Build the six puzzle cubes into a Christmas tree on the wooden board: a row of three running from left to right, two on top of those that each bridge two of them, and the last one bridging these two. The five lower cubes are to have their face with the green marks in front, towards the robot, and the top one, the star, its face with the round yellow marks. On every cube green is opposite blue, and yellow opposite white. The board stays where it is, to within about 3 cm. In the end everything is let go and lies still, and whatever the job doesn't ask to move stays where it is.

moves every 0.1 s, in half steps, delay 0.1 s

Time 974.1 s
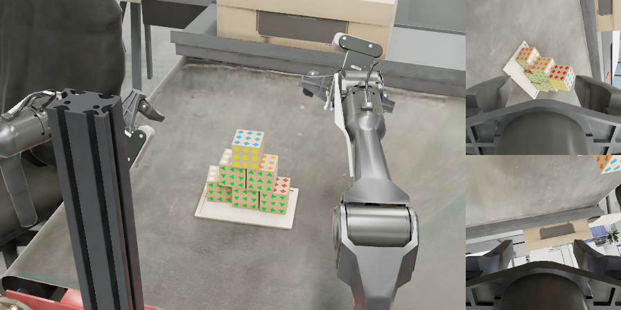C537 R551661508505554584404478520085 L462678496552560561550421535085

hold
hold
hold
hold
hold
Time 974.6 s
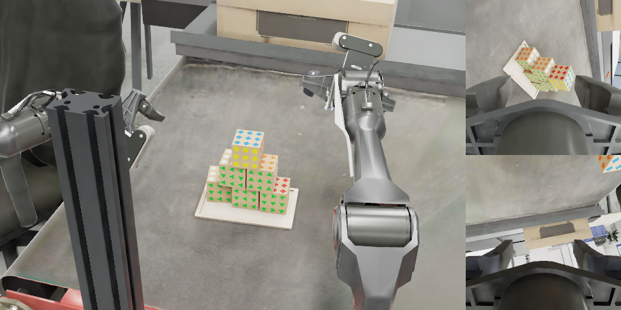C537 R552661508506554584404479520085 L462678496552560561550421535085

hold
hold
hold
hold
hold
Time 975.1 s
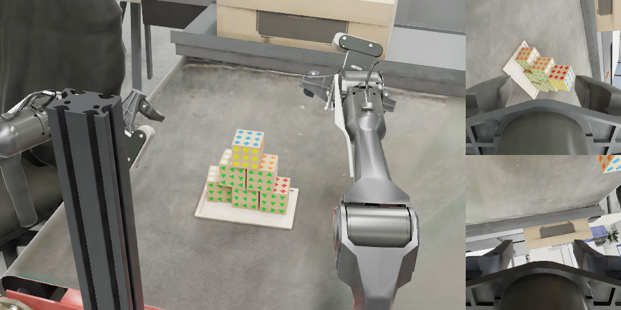C537 R552661508506554584404479520085 L462678496552560561550421535085

done
